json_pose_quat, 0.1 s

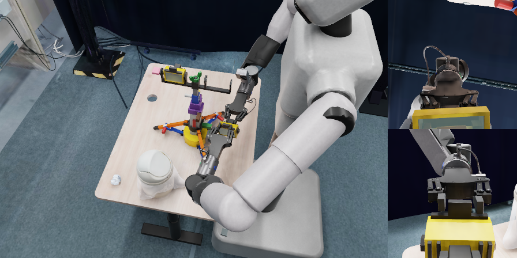R 211 -43 197, 20 98 -6, 96 -21 -17, 22. L 232 19 231, -19 -98 6, 97 -20 -15, 35. Camera 214 696 1121, 11 -59 -80, -98 -19 0
{"right": {"position": [0.211, -0.043, 0.197], "rotation": [0.477, -0.601, -0.410, -0.493], "gripper": 0.022}, "left": {"position": [0.232, 0.019, 0.231], "rotation": [0.420, 0.494, 0.474, -0.595], "gripper": 0.035}}

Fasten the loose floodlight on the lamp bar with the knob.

{"right": {"position": [0.212, -0.043, 0.197], "gripper": 0.010}, "left": {"position": [0.233, 0.026, 0.232]}}
